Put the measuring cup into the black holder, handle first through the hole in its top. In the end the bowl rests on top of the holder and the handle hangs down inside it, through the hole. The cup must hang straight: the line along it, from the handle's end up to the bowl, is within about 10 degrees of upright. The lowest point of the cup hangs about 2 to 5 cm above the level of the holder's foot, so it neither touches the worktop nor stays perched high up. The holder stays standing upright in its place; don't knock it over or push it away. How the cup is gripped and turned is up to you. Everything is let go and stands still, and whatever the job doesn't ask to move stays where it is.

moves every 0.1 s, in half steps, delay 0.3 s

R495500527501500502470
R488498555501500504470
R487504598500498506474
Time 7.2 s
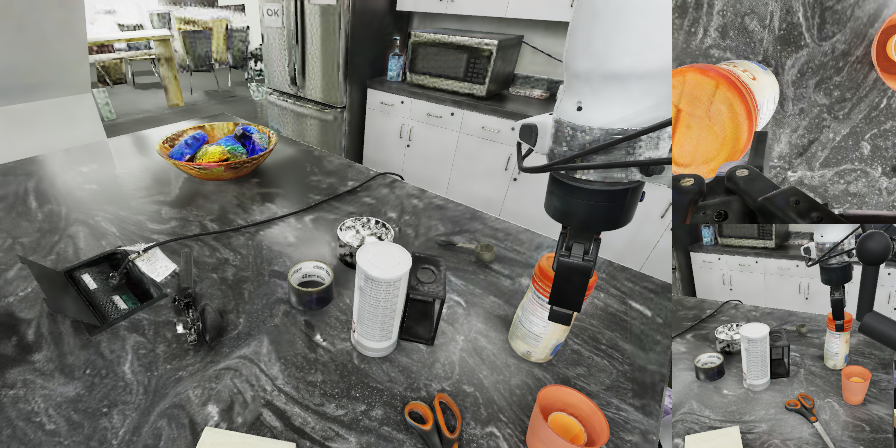C533 R568577326518598499444509417087e672493302

R488508617501498508485
R498518629502498512495
R506524621503496514500
R521538614504496516500
R529544613504498516500
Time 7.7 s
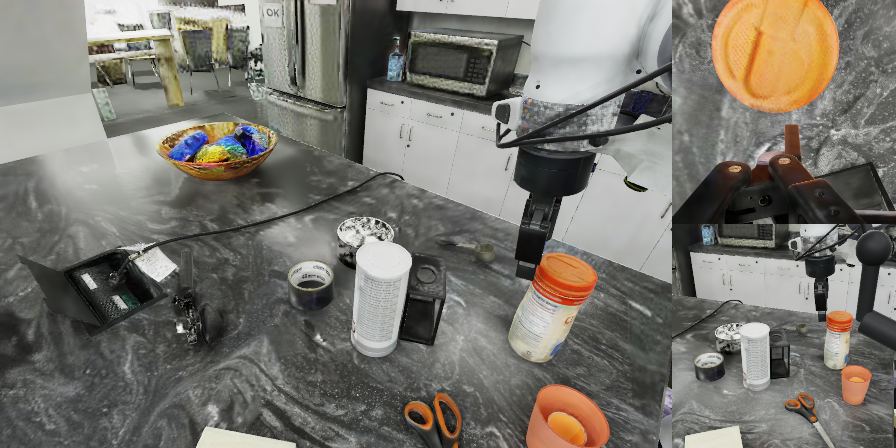C533 R566578347513599500444507417057e669491304

R538552608504498516500
R542554604504496516500
R549562597503496514500
R552566596503498514500
R545558581502498510500
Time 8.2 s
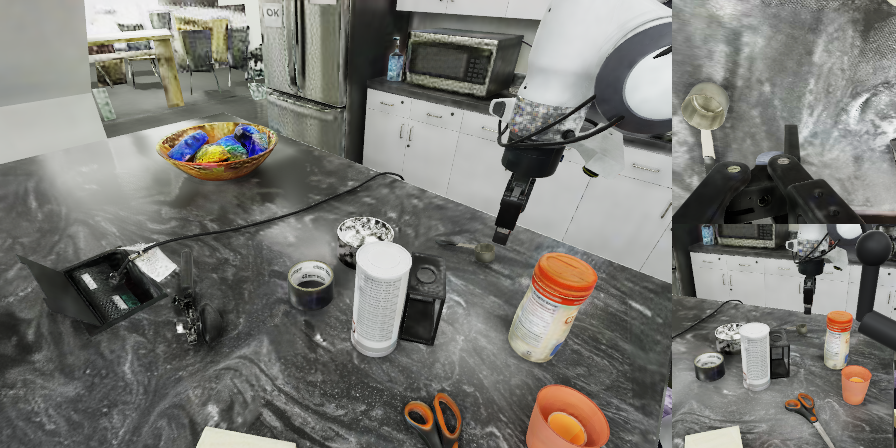C533 R572588376499600503445502416058e668491307

R536550570501498508500
R522532547
R513524536
R504508516
R500502506
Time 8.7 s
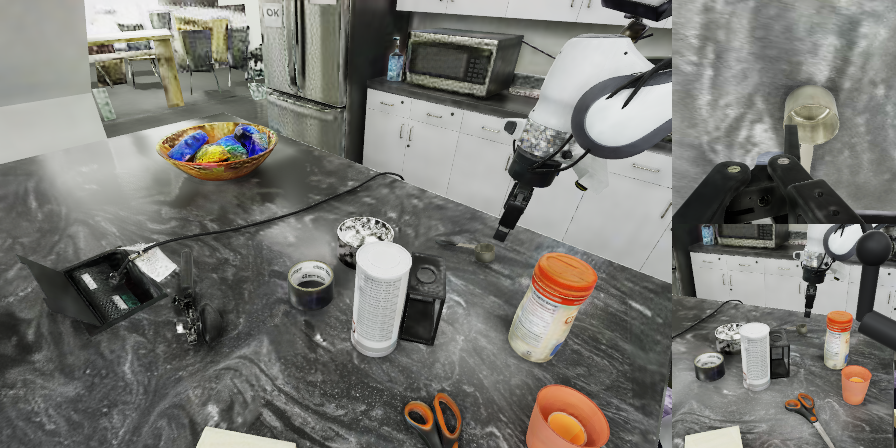C533 R584602397490599504447498415058e665490312

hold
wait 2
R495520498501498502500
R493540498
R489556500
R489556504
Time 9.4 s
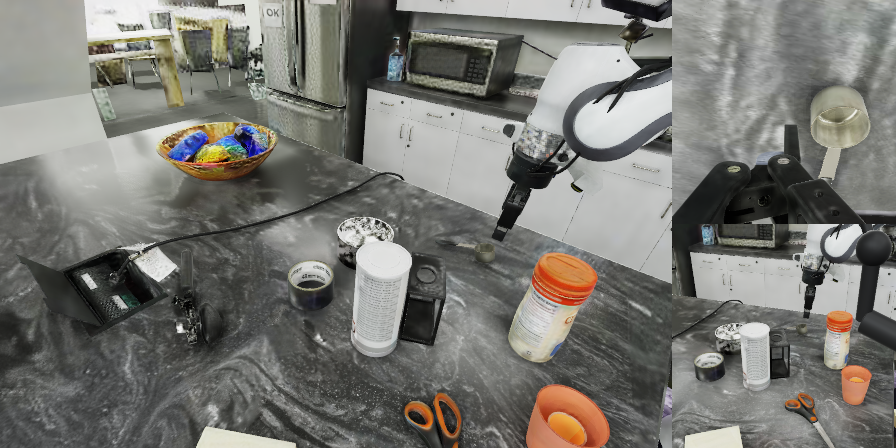C533 R585604400489599504447498415058e662489315

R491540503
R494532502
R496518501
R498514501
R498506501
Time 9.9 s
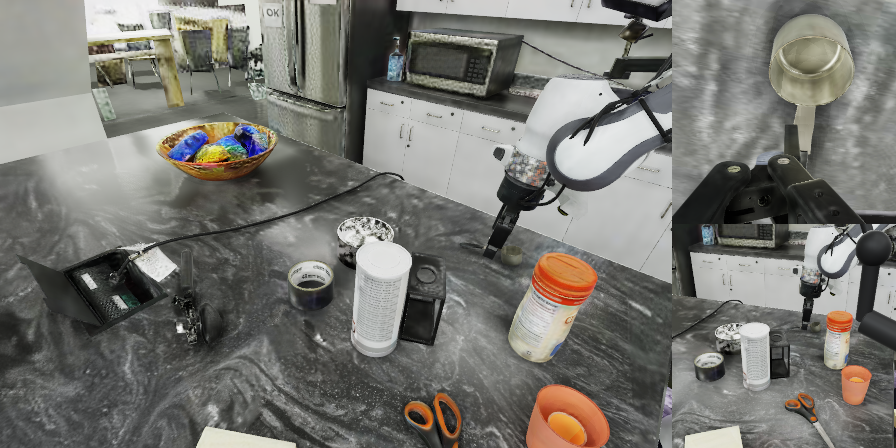C533 R583616400489599504447498415058e656489321

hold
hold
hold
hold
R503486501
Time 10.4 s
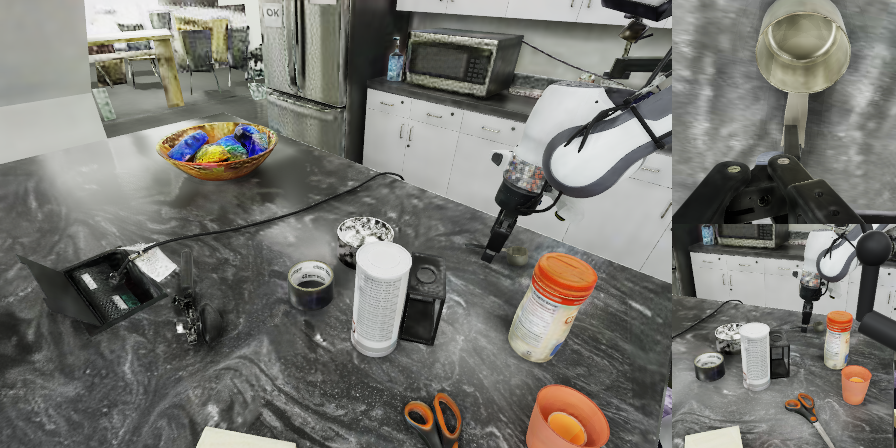C533 R583618401488599504447498415058e655489321

R508470499
R524456495500498500500
R540456494500496500500
R553472493
R557484492499496498500
R557502492
R553510493
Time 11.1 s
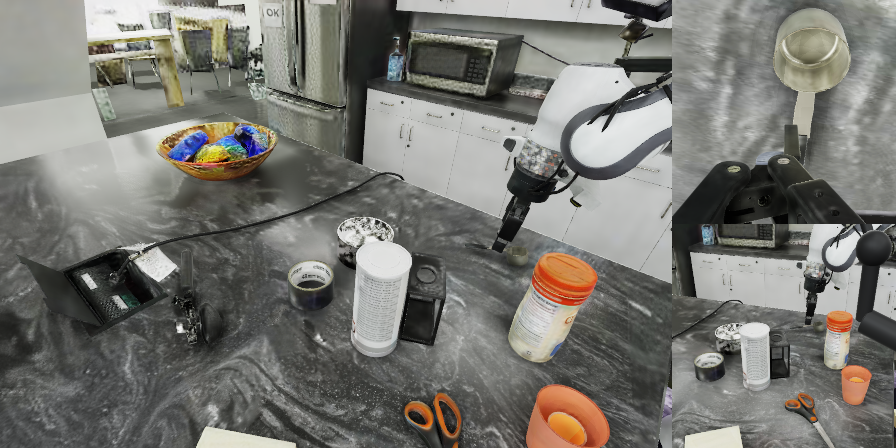C533 R587611400488599504449497414058e661489317

R537528495
R520536497
R504536500
R500530504
R497516503
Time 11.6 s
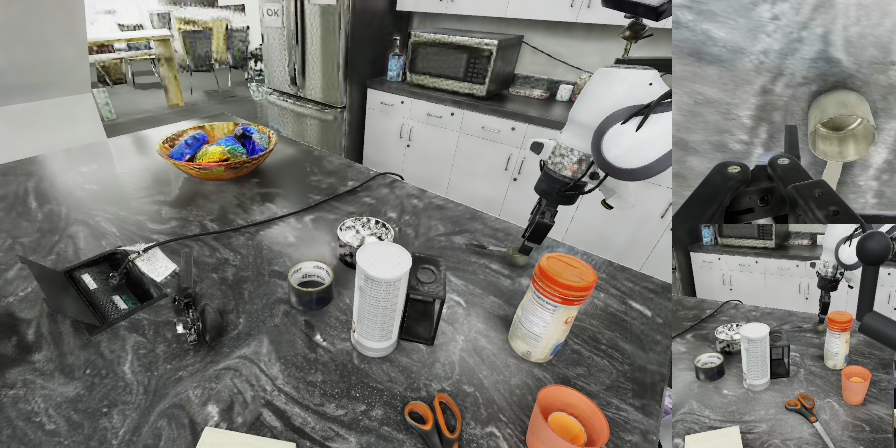C533 R600612398488599503450497413058e669491311

R498512501
R500506500
hold
hold
hold
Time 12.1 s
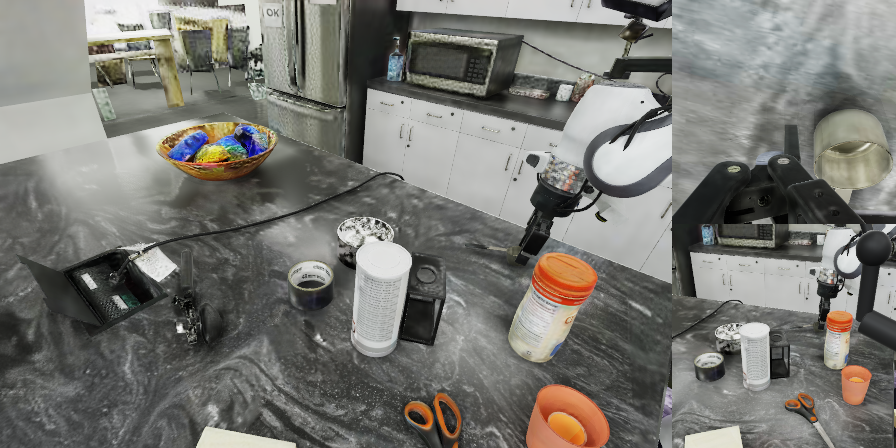C533 R600618399488599504450497413058e666490315

hold
R500500500500498500460
R500500500500498500460
R500500500500500500460
R500500500500500500460
R500500500500500500460
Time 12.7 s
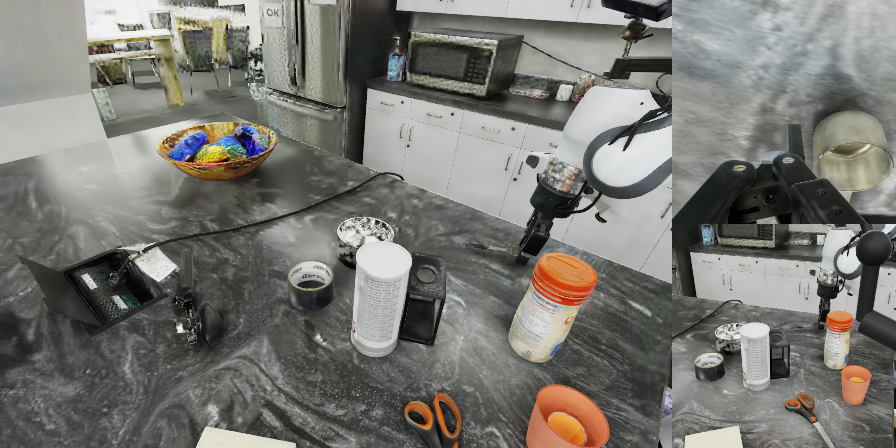C533 R600618399488599504451497413049e665490315

R500500500500500500460
R500500500500500500460
hold
hold
hold
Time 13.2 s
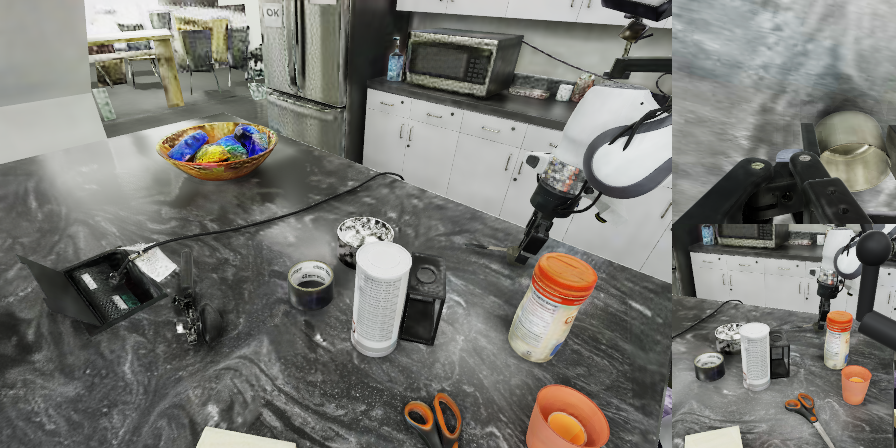C533 R600618399488599504451497413041e665490315

hold
R484478491496502500490
R465458481492506496490
R443424468478516491490
R437408461465524487490
R436406466457526486490
R442416470458528485490
R448430470458530485490
R450428469459528487490
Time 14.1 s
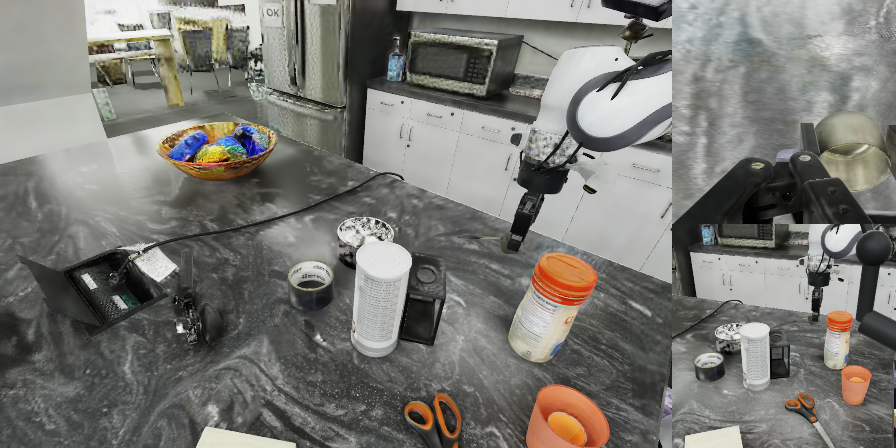C533 R589603391493599487439485422041e663490315

R453430470459528487490
R454434472458528485490
R450436469458528485490
R448436470457528486490
R448438468459528487490
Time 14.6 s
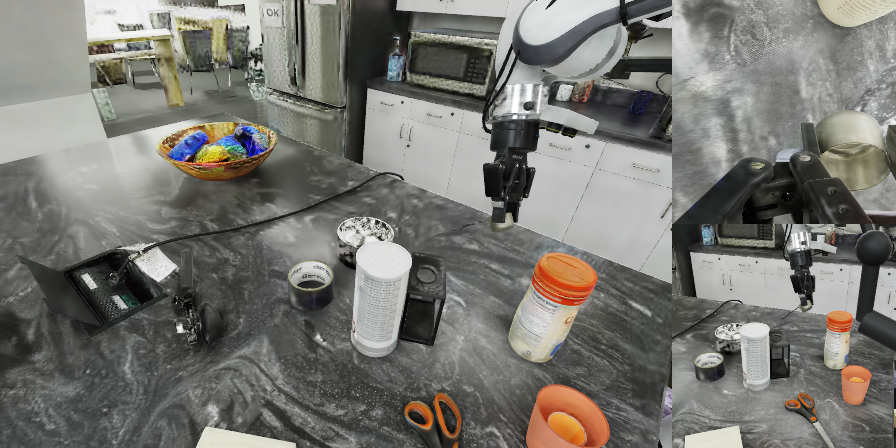C533 R575585383497588452418470451041e649490326

R447440466459528487490
R443442461459530487490
R440444458457530486490
R431452453459528487490
R423456447459528487490
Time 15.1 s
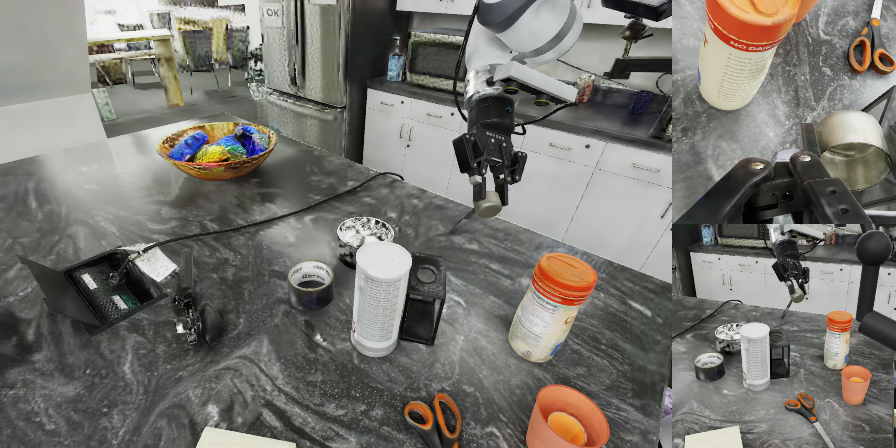C533 R563572375491568427407469482041e638492335

R422472444466524489490
R429488445471520491490
R449502459481514494490
R464504471489510498490
R488500490496504500490
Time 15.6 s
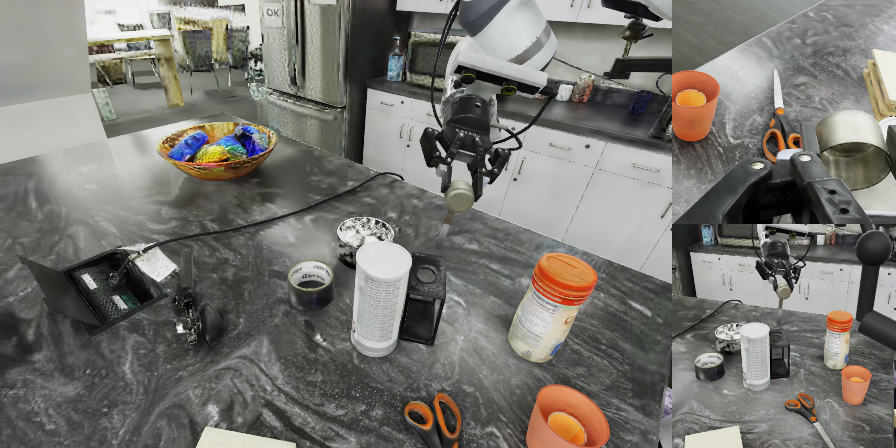C533 R543561361475538411404481519041e632494338

R496496495
R502496499
R502496499
R502496499
R502496499
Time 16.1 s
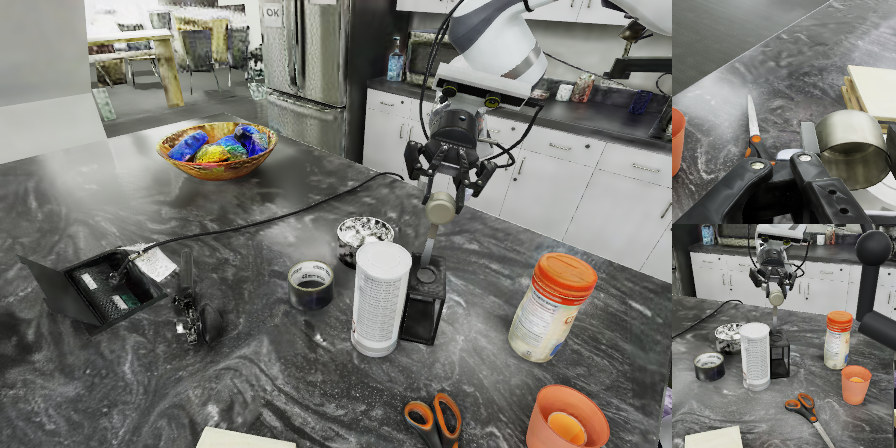C533 R537562356471531410405485526041e631495338

R502496499
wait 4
R506512498498498501490
R510524498498496501490
R506552500
R497568503
R492578503
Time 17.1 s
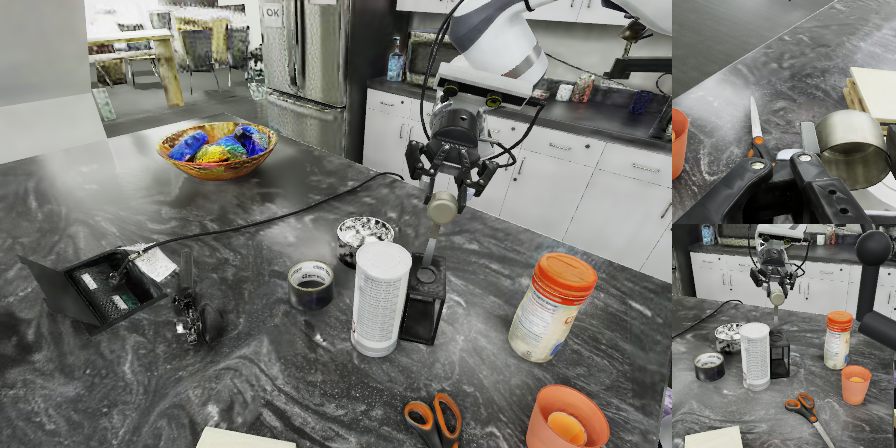C533 R538562356472531409404485525041e630495338

R492576503
R494564502
R496554501
R496536501
R496526501
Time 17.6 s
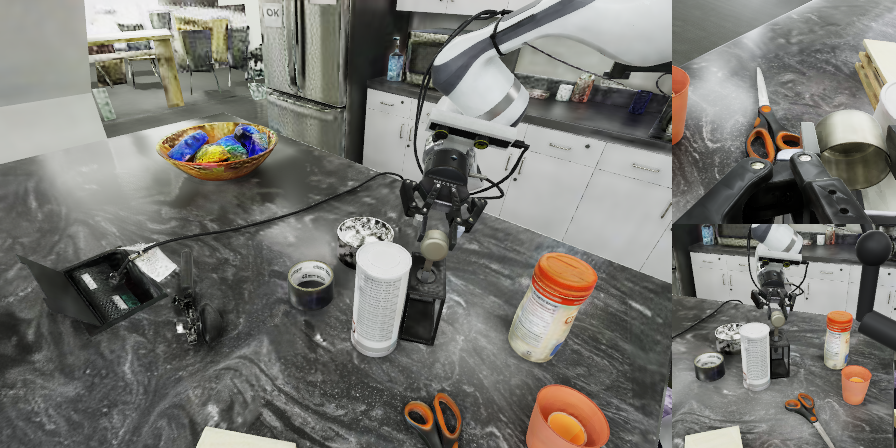C533 R537580356473531409404485524041e625498342

R496516501
R496512501
R498506501
R498504501
hold
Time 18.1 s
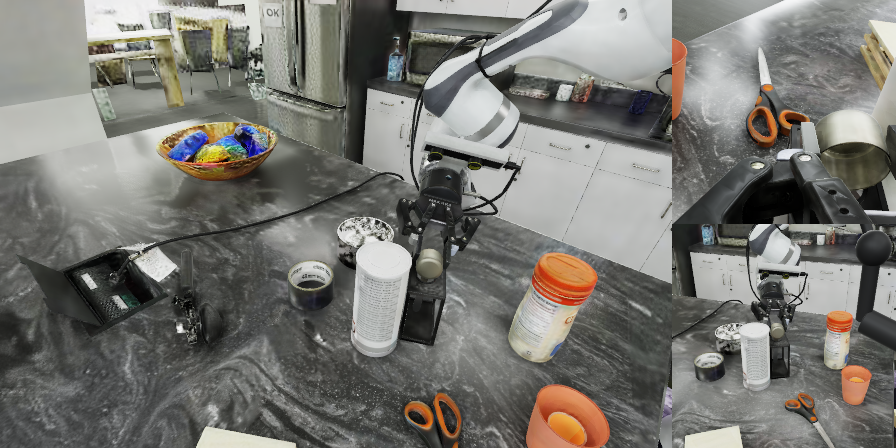C533 R537587356473531409404485524041e621500344

hold
hold
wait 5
R500500500500500500519
R500500500500500500519
R500500500500500500519
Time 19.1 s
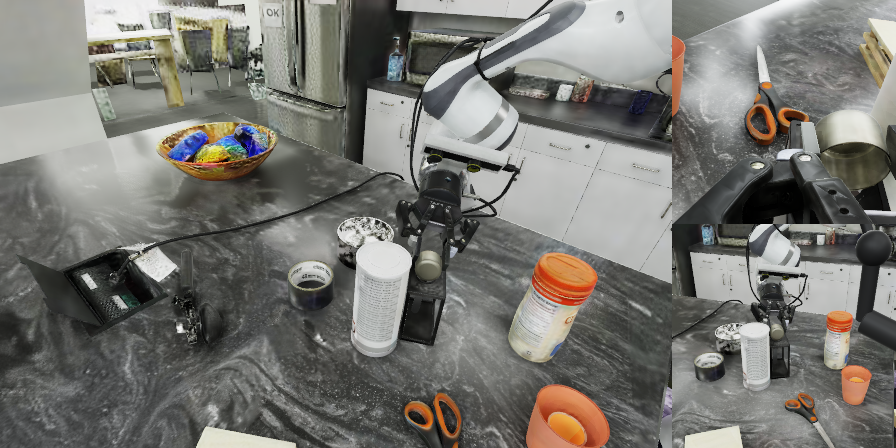C533 R537588357472531409404485524041e621501345

R500500500500500500512
hold
hold
hold
hold
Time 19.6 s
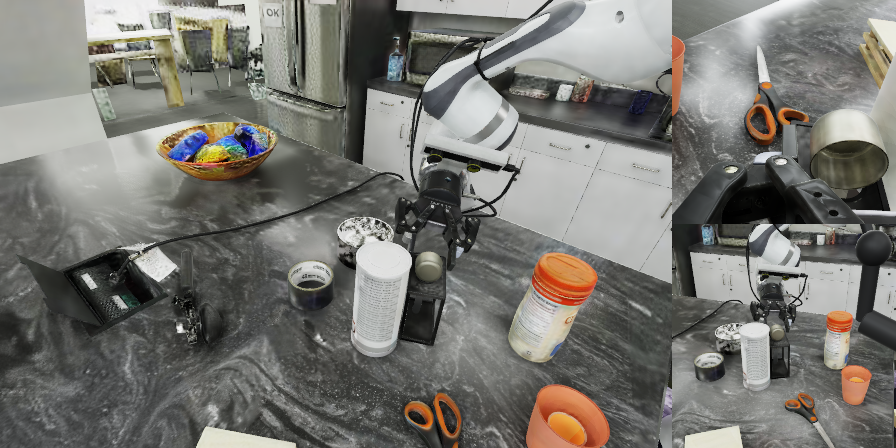C533 R537588357472531409404485524060e621501345

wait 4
R503492514500500500506
R508484527500500500506
R514468544500498500525
R517460551499498498521
R515456546499498498518
R511460536499500498508
R508472521
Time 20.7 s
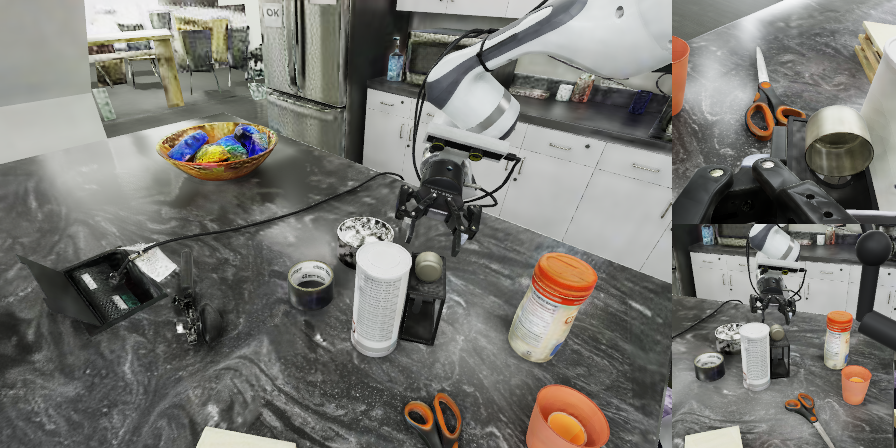C533 R538584363472530409404484524074e621501346

R504482511
R503492503
R503496501
hold
hold
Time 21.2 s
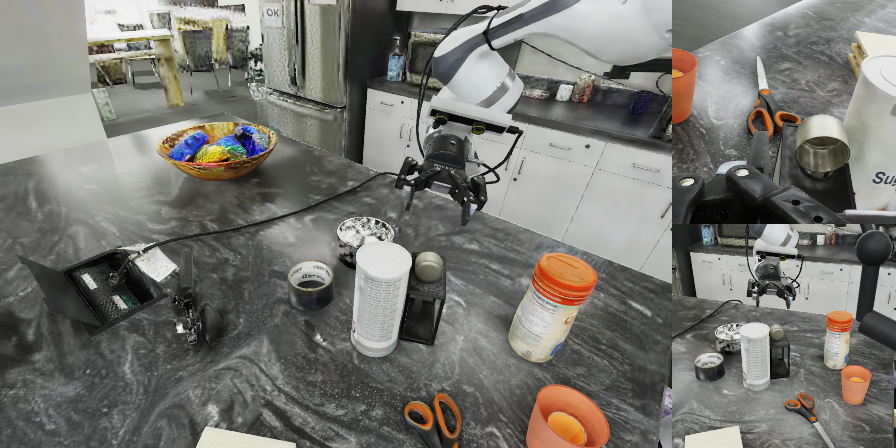C533 R540576369472530409404485524087e622502348

hold
hold
hold
hold
hold
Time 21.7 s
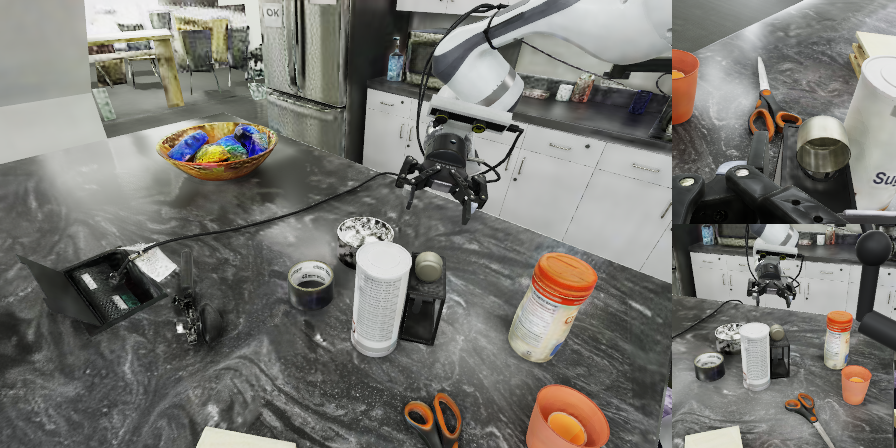C533 R540576369472530409404485524087e622501348

hold
hold
hold
hold
hold
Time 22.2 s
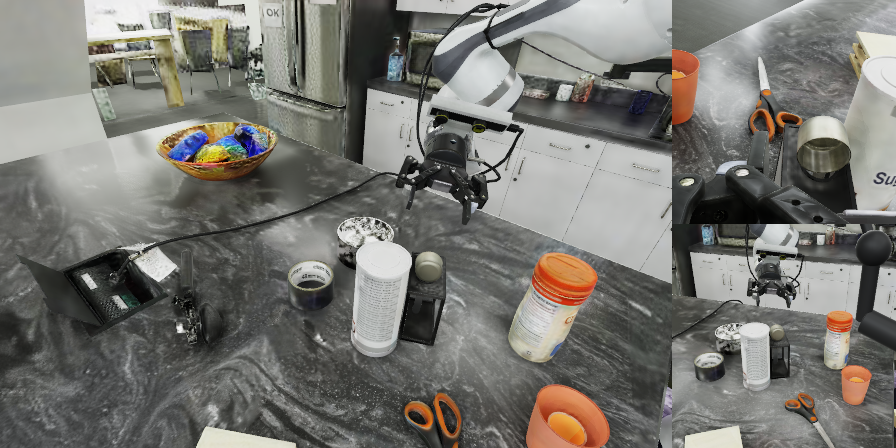C533 R540576369472530409404485524087e622501348

hold
hold
hold
hold
hold
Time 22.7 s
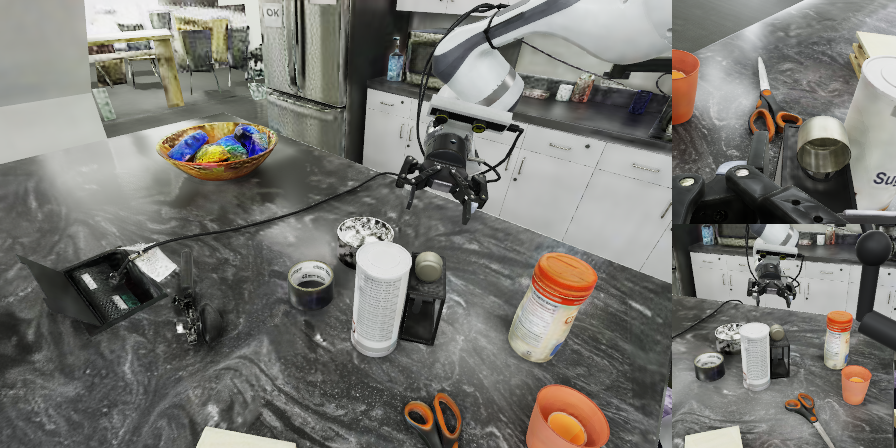C533 R540576369472530409404485524087e622501348

done
